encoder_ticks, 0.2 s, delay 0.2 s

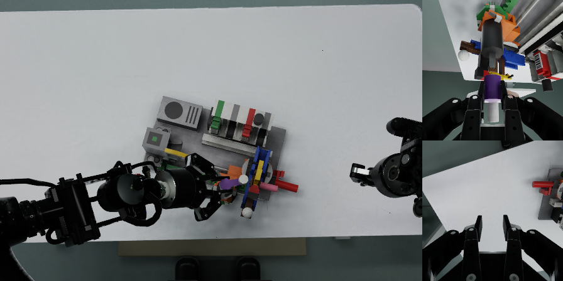R joints 137 -33 -78 101 3 35 -21, 311 -302 213, 4 -1 -100, 27 96 0, 35. L joints -84 33 13 -104 -82 16 8, 314 -2 179, 12 -70 -70, 99 16 1, 24. Camera 186 27 1243, 21 0 -98, -1 -100 0
3604,1677,1165,3202,2084,2443,1814,35,1097,2428,2193,867,1119,2235,2138,24

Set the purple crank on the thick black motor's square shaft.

3604,1677,1165,3202,2084,2443,1814,36,1111,2417,2199,877,1130,2225,2131,0
